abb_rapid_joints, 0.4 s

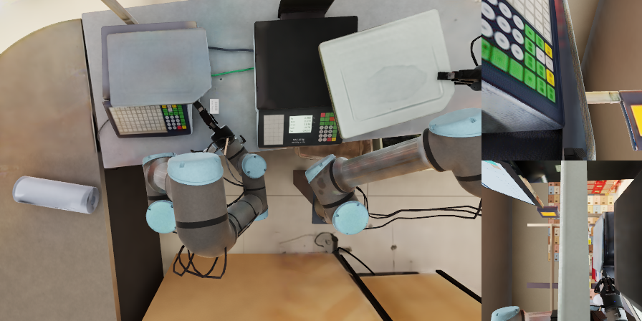R joints 30 -48 68 -17 -59 89, 442 -534 278, 3 100 4, 0 4 -100, 26. L joints 7 -65 136 -56 -32 258, 374 206 131, 78 61 14, -10 -9 99, 1. Camera 274 35 1255, -8 2 -100, 0 -100 -2
T_ROB_R: MoveAbsJ [29.7,-48.5,68.4,-16.9,-59.0,88.6], vmax, fine, tool0;
T_ROB_R: g_MoveTo 25.7;
T_ROB_L: MoveAbsJ [6.9,-64.7,136.2,-56.5,-31.8,257.6], vmax, fine, tool0;
T_ROB_L: g_MoveTo 1.0;

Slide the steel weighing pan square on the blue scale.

T_ROB_R: g_MoveTo 0.0;
T_ROB_L: MoveAbsJ [11.8,-66.9,136.5,-52.3,-27.1,254.7], vmax, fine, tool0;
T_ROB_L: g_MoveTo 0.5;
